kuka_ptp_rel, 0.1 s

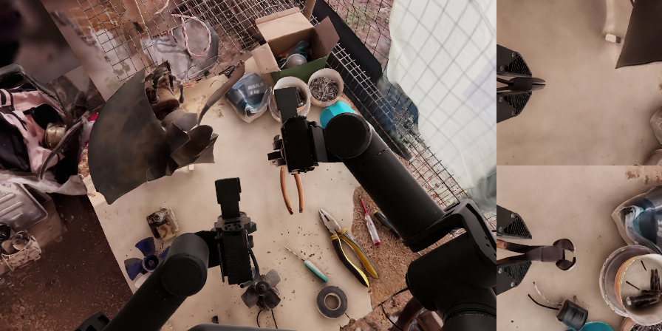R joints -57 -13 56 -69 -107 63 -63, 524 -10 68, 29 9 -95, 32 -95 0, 27. L joints 2 14 -30 -122 76 42 90, 360 97 47, 48 15 -86, 30 -95 0, 20. Camera 141 17 920, 38 7 -92, 16 -99 -1

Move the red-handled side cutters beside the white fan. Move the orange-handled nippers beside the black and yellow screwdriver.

R: PTP_REL {A1 0.67, A2 -2.10, A3 -0.30, A4 -2.53, A5 -0.63, A6 0.98, A7 0.04}
R: GRIP(0.5)
L: PTP_REL {A1 0.78, A2 1.24, A3 0.05, A4 -1.22, A5 0.54, A6 0.58, A7 -0.54}
L: GRIP(0.0)
